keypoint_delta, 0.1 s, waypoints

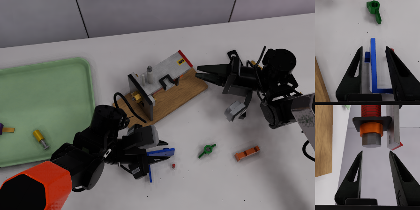R 107 807 402, -99 -1 16, 1 -100 0, 34. L 12 862 214, 86 50 13, 16 -1 -99, 29. Camera 912, 0 93 36, 100 0 0

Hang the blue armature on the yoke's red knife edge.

R500499500501498501500507502 L511507503501499505502498496
